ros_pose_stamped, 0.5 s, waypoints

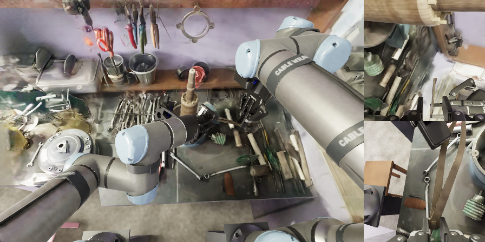R 381 -235 235, -43 29 -86, 90 15 -40, 18. L 377 -126 261, 48 -72 -50, 42 -31 85, 28. Camera 76 -1 771, 51 -4 -86, -4 -100 2
right_pose: {position: {x: 0.3808, y: -0.2350, z: 0.2347}, orientation: {x: -0.650, y: -0.711, z: 0.041, w: 0.265}}
right_gripper: {position: 0.0176}
left_pose: {position: {x: 0.3767, y: -0.1261, z: 0.2612}, orientation: {x: 0.803, y: 0.325, z: 0.099, w: 0.490}}
left_gripper: {position: 0.0278}

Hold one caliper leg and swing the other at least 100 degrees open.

right_pose: {position: {x: 0.3808, y: -0.2351, z: 0.2346}, orientation: {x: -0.650, y: -0.711, z: 0.041, w: 0.265}}
right_gripper: {position: 0.0002}
left_pose: {position: {x: 0.3809, y: -0.1307, z: 0.2589}, orientation: {x: 0.802, y: 0.326, z: 0.099, w: 0.490}}
left_gripper: {position: 0.0282}
